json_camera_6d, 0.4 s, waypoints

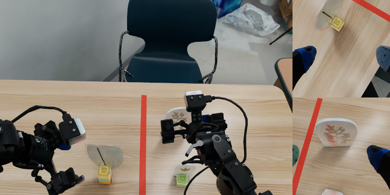R 108 64 754, -15 -19 97, 98 -12 13, 91. L -165 149 623, 41 36 84, 48 70 -54, 83. Camera 789, 3 -63 -77
{"right": {"position": [0.108, 0.064, 0.754], "rotation": [-0.091, -0.975, -0.205, 0.985, -0.118, 0.127], "gripper": 0.091}, "left": {"position": [-0.165, 0.149, 0.623], "rotation": [0.777, -0.619, -0.114, 0.476, 0.696, -0.538], "gripper": 0.083}}

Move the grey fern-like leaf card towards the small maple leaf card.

{"right": {"position": [0.108, 0.054, 0.758], "rotation": [-0.089, -0.971, -0.220, 0.984, -0.120, 0.131], "gripper": 0.092}, "left": {"position": [-0.166, 0.149, 0.623], "rotation": [0.778, -0.617, -0.120, 0.469, 0.697, -0.542], "gripper": 0.084}}
